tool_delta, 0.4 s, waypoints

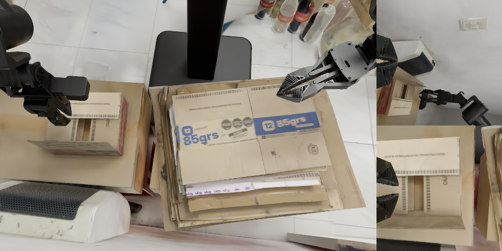R -349 740 283, 0 100 1, -3 1 -100, 14. L 201 538 258, -91 24 -34, -36 -1 93, 0. Camera 944, 0 95 33, 100 0 0

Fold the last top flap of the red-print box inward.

R501566474498500499501 L500500500
